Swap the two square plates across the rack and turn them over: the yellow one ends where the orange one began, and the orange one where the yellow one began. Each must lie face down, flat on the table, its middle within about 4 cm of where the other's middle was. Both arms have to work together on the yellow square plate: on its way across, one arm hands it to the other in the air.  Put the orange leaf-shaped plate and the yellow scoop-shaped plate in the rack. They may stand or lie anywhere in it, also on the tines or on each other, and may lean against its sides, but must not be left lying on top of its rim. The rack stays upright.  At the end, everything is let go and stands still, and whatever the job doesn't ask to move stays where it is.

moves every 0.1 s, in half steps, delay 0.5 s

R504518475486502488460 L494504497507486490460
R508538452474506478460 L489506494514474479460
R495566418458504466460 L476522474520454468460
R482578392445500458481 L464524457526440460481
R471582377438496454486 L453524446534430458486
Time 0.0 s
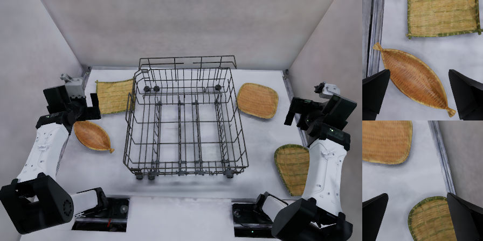C560 R612666349525558577596495473091 L401678366490565576599508507092

R473582373437494452495 L449524444539424456495
R474588374435492453500 L447524448544424457500
R477590377435492456500 L448522455550426457500
R481592387437490461500 L455532463550434460500
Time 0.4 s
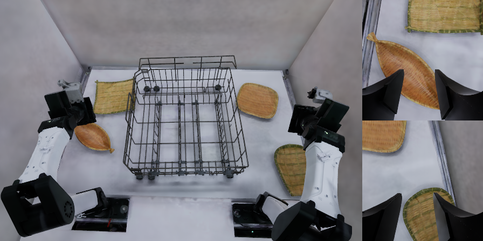C560 R610675341531567568595481475039 L399686360485565574597496523039

R482592397441490465500 L460542469548440464500
R488578416452492471500 L478550476534458472500
R491562435461494479500 L491554481522472477500
R503532459478502485500 L493520498516486488500
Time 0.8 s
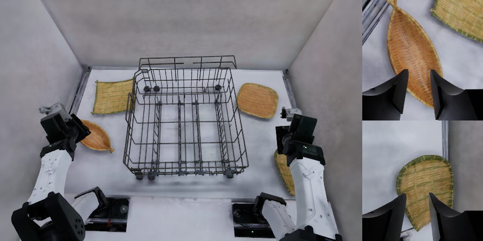C560 R601690324540577550591458493034 L391695348470560574579472555034

R509512478489506488500 L493498510514492495500
R512498486496508493500 L494482517514498501500
R510496488499506493500 L495480515513500502500
R509498489497506494500 L498486513508500500500
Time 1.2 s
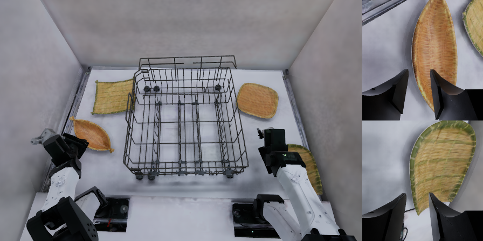C560 R596704312545583533584448516034 L388708339460558571555454569034

R509498489497506494500 L500490508506500500500
R509498489497506494500 L500494506
R506498492497504497500 L501496504
R503500492 L501498504
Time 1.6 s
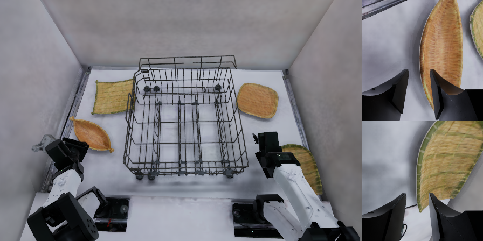C560 R596706310546584530583447518034 L387709339459557571552450569034

R502500496
hold
hold
hold
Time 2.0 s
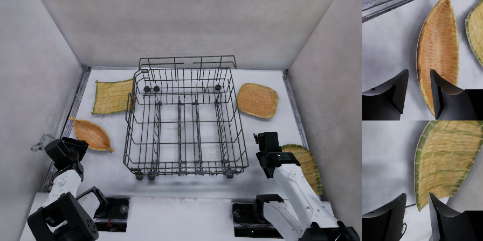C560 R597705310549583528582446517034 L387708340458555573552448568034

hold
R506510524507500499500 L491500522508500506500
R511518547513500499500 L480500549518500511500
R521534552513502499500 L488528552511500506500
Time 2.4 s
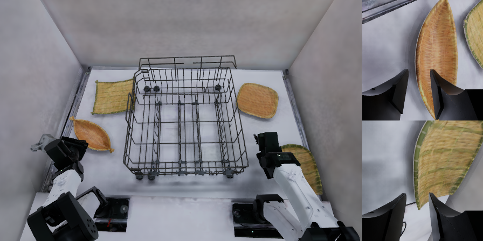C560 R597705309549583528582446517034 L387708340458554573551448568034

R529542552510502499500 L498548545504502502500
R530546532504500499500 L503530527501500501500
R526542517501500501500 L495502518505498506500
R515524519
R506510521506494503500
R499502523506492503500
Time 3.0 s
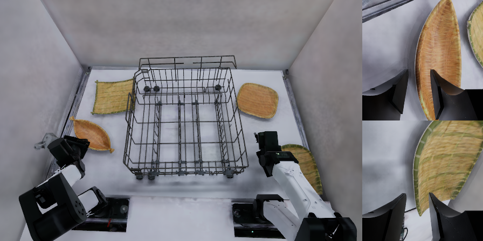C560 R598709312550582527582445514034 L387714344460556573552448568034

R496500520506492503500
R496502517506494503500
R496502517506494503500
R497502514504494504500
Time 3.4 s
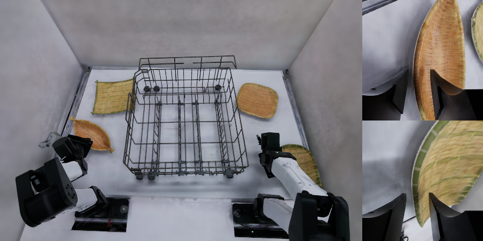C560 R603716311552582522582445513034 L387716347461554574552447567034

R498502507
hold
hold
hold
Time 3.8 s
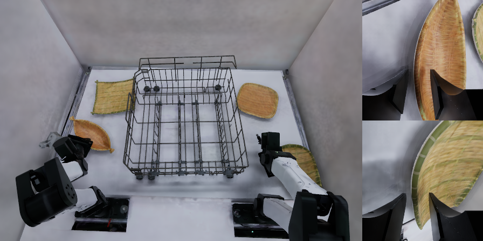C560 R603716313552582524582444513034 L387716347459554574552448567034

hold
hold
hold
R500498500501502499466 L501500499500502500466
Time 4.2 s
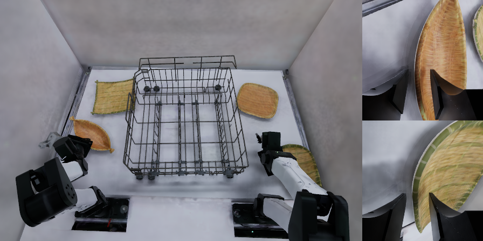C560 R602716314550583526583446515034 L386716347459554573552448568034

R500498500501502499466 L503500500500502500466
R502498490496502498479 L504506496497502497480
R494508479489502502490 L508534476482500495495
R497482476486502499490 L508518479483500494495
R498454472486502497490 L509506478482500492495
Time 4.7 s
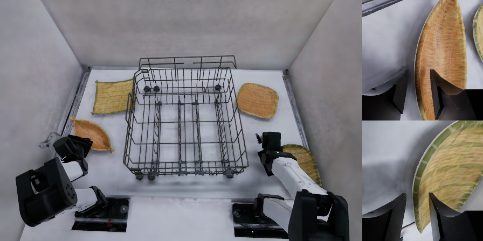C560 R602716314550583526583446515021 L386717347459554573552448568021

R497420479489502497490 L510488475482500492495
R496392487493502495491 L509472478480500494495
R485372519505492490493 L508446485485502495495
R478354550519480482494 L503420494490502498495
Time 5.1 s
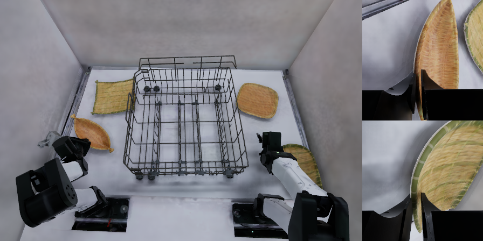C560 R604715314553581526581443513011 L386714348459551576553445565007

R458348582532464476494 L505386506498504504495
R449346598541456473494 L509362513504506507495
R438354601541450471494 L521352516505510509495
R429360600539446472494 L528352515505512512495
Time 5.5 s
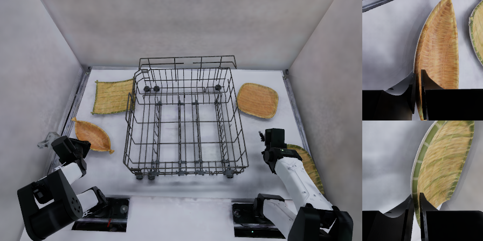C560 R603704312552582524581444516007 L388713344461559570550449570007

R420364599541442473494 L536358513504514510495
R409360602542440478494 L542362510504514510495
R397362600540438482494 L548364508505514512494
R387364599539436486494 L551364508505514512495
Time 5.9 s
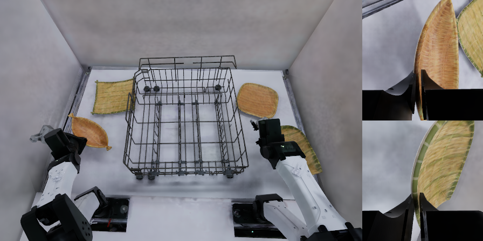C560 R593689324547576545575439525007 L390700345461559571552451570007

R376378595529434490494 L558368507508516512495
R365392592522430491494 L561368507508516512495
R356406586512428492494 L568378506508518509495
R349414582505424493494 L572386507507518507495
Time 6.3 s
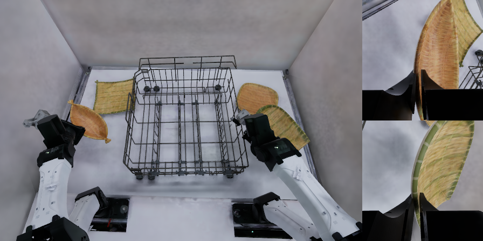C560 R577676336530566569557430543007 L397679348466557574561453564007

R350430579495426494494 L578396507505518506495
R351444575486426494494 L580402508504518504495
R362468575475432493494 L587410506506518503495
R372486574463438493494 L589416505506518503495
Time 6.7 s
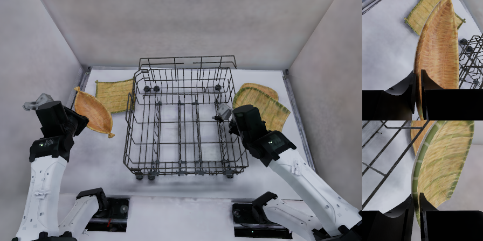C560 R561667345511564576539427556007 L407665350471555578570456556007

R392498580461450496494 L595426505507518502495
R412504584460462498494 L597434505506518500495
R443506577467476500494 L589444505506516500495
R466504569472484502494 L582450506507512499495
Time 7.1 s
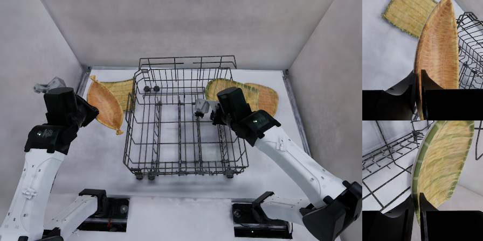C560 R538663358486573566511435575007 L424651352483556581581460544007

R475494567484490504494 L559456505509508498495
R476482571494494505494 L545456505510504496495
R481476550503496506494 L520456506512498495495
R486472526505496506494 L504454507513496493495
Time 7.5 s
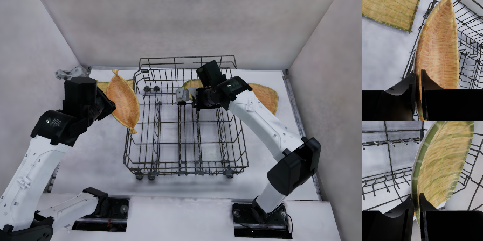C560 R523668372476587543494454589007 L442646353495558581588464530007

R494472503506496503494 L495454507514494492495
R494466503507496505494 L493454507513494491495
R493464510510496505494 L493454507513494491495
R491462511513496505494 L494454505513494491495
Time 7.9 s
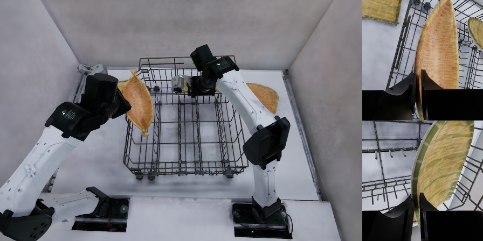C560 R520671384476590535493462592007 L452647353500560580591467524007

R491466514513496505494 L494458505512494492495
R495480510508498503494 L496468504509494495495
R495484507506500503494 L494480503506496497494
R495486507506500503494 L497490500
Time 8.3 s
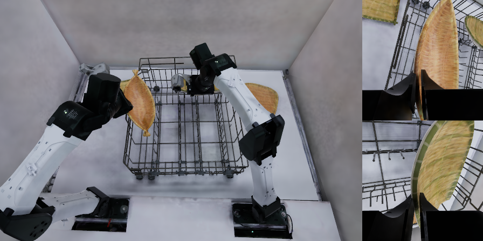C560 R520672382476592532492465593007 L452646353500560580591467524007

R497488506
R497496503
hold
hold
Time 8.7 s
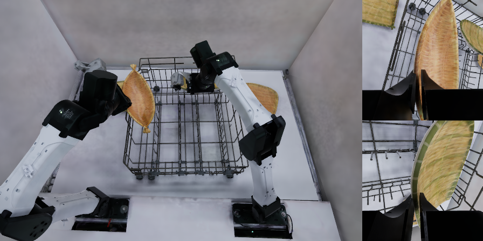C560 R520669383475590535491462592007 L452641354500556583590463525007

hold
hold
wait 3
R499516499
R499530499
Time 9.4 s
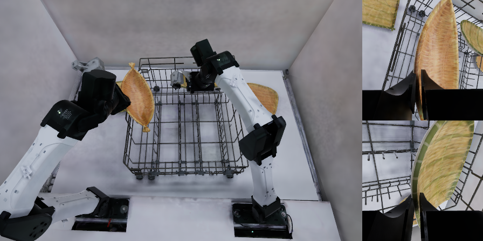C560 R519668384474590536492461592007 L452641354500555583590463525007

R504548496489500500494
R510554488479500498494
R508538503479500501494
R509544516477502499494
R507556526479502498494
R509568519479502495494
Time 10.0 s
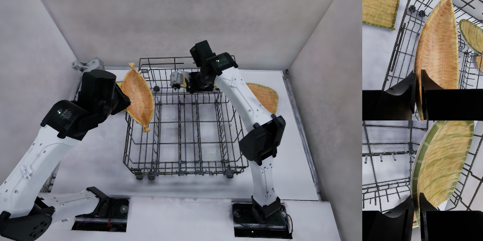C560 R519672384474590535492462592007 L452641354500555583590463525007

R511560500480500494494
R512542489485500495494
R511524485487498495494
R511518485489498497494
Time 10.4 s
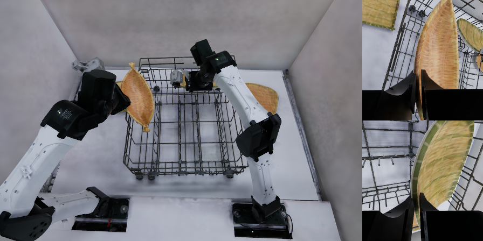C560 R518673389471590534494463593007 L452641354500555583590463525007

R511518485489498497494
R512518486490500495494
R510518488492500497494
R509516492492500497494
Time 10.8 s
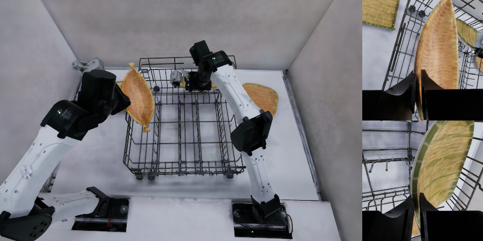C560 R518678391472591530494467594007 L452641354500555583590463525007

R505516493494500497494
R503514494
R500510497
R499510499
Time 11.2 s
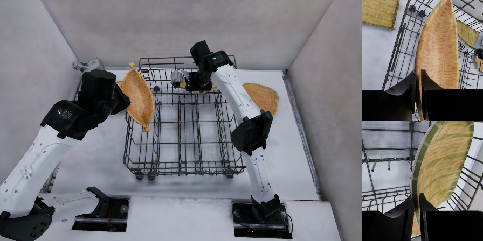C560 R518678390472592529493468595007 L452641354500555583590463525007

R499508499
R499504501
hold
hold
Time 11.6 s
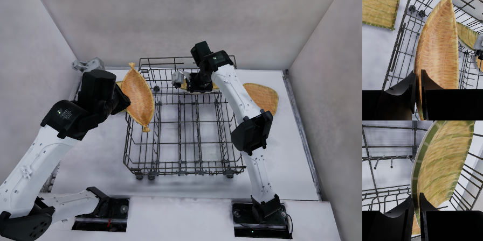C560 R519679389473592527493470595007 L452641354500555583590463525007

R497496503
R499496501
R499496501
R499496501
